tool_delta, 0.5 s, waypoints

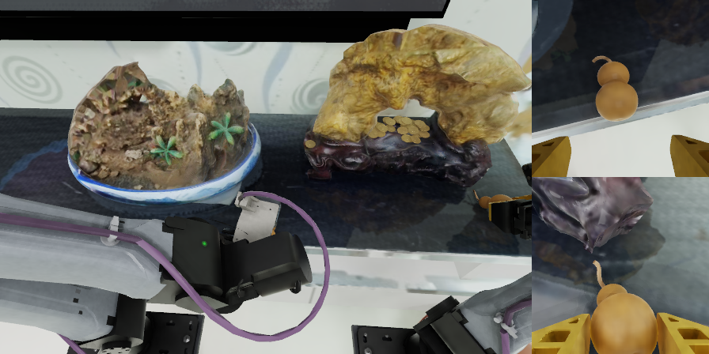R 456 508 322, -15 63 76, 98 -2 21, 38. L -22 489 233, 21 74 64, 96 -2 -29, 58. Camera 546, -2 78 62, 100 3 0

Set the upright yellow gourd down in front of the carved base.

R494497500501497504524 L509508520499507501501
